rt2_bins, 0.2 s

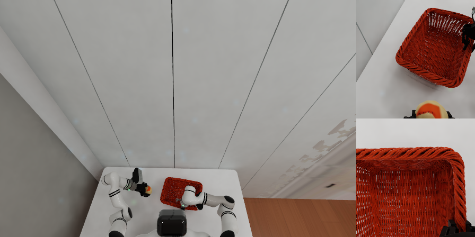R 251 -55 92, 5 10 -99, -98 18 -3, 15. L 340 185 162, 11 -48 -87, -98 -22 0, 50. Camera -59 -17 1320, 69 -1 -73, -1 -100 1

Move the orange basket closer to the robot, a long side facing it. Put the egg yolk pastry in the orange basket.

0 114 125 128 129 128 138 255 121 110 130 128 127 127 219
